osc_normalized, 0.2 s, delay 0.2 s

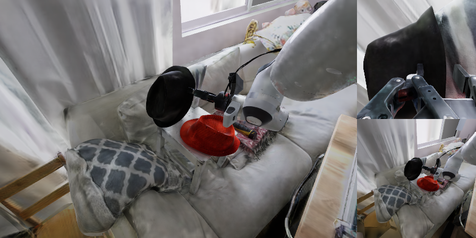R 652 97 432, 99 14 2, 12 -77 -63, 42. Camera 262 567 847, 53 -51 -68, -73 -68 -6

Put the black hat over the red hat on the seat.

[0.004, -0.002, -0.001, -0.002, 0.003, 0.003, 0.09]
